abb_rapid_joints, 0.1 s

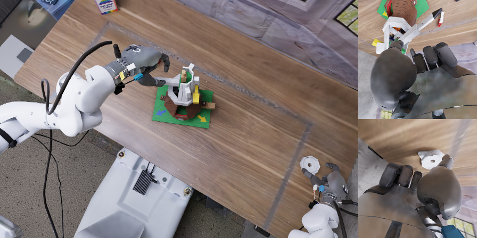R joints -52 -58 -10 -72 -10 -12 12, 578 -604 39, 26 21 -94, -64 77 -1, 82, tips -48 -121 238, -47 -220 239, -13 -152 139, 9 -147 136, 26 -157 126. L joints 19 34 48 -132 65 67 -70, 555 47 289, 14 -35 -93, 94 34 2, 27, tips -35 140 238, -35 175 237, -12 143 142, 9 141 144, 23 151 131. Camera 318 -134 956, 20 11 -97, 48 -88 0
T_ROB_R: MoveAbsJ [-51.6,-57.8,-9.6,-72.4,-10.4,-12.3,11.7], vmax, fine, tool0;
T_ROB_R: g_MoveTo 81.7;
T_ROB_R: Set_thumb [-48.2,-121.5,238.2];
T_ROB_R: Set_index [-47.5,-219.6,239.1];
T_ROB_R: Set_middle [-13.5,-151.8,139.2];
T_ROB_R: Set_ring [8.7,-147.2,136.1];
T_ROB_R: Set_little [26.3,-157.0,125.7];
T_ROB_L: MoveAbsJ [18.8,33.8,47.7,-132.1,65.2,66.6,-69.8], vmax, fine, tool0;
T_ROB_L: g_MoveTo 27.4;
T_ROB_L: Set_thumb [-35.4,140.4,237.5];
T_ROB_L: Set_index [-34.8,175.4,237.0];
T_ROB_L: Set_middle [-11.8,143.5,142.3];
T_ROB_L: Set_ring [9.2,141.4,143.8];
T_ROB_L: Set_little [23.3,151.0,131.4];

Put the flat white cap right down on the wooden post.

T_ROB_R: MoveAbsJ [-49.9,-56.1,-11.5,-69.7,-11.4,-11.1,10.6], vmax, fine, tool0;
T_ROB_R: g_MoveTo 84.2;
T_ROB_R: Set_thumb [-48.2,-121.7,238.2];
T_ROB_R: Set_index [-47.4,-219.3,239.1];
T_ROB_L: g_MoveTo 29.6;
T_ROB_L: Set_index [-34.7,175.0,236.9];
T_ROB_L: Set_middle [-11.9,143.5,142.3];
